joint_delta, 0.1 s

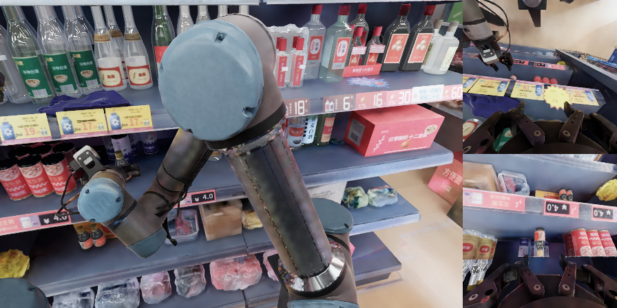R joints 145 -64 124 -205 -138 29, 387 141 476, 92 2 -38, -2 100 1, 72. L joints 72 -127 111 -101 -81 -15, 367 361 724, 50 0 -87, 0 100 0, 88. Camera -311 30 929, 79 -29 -54, -34 -94 0

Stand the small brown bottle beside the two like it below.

R460621491356533457501
